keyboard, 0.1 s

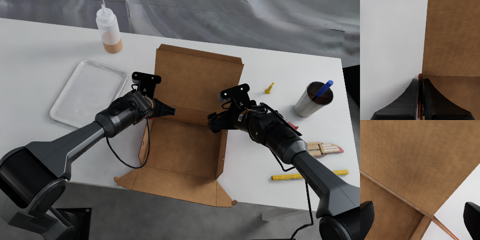R 170 719 352, -21 82 53, 93 0 37, 94. L -55 745 383, 9 88 46, 98 -1 -18, 5. Camera 851, 4 91 41, 100 -5 0

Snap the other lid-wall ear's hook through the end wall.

R> s1 L> x5
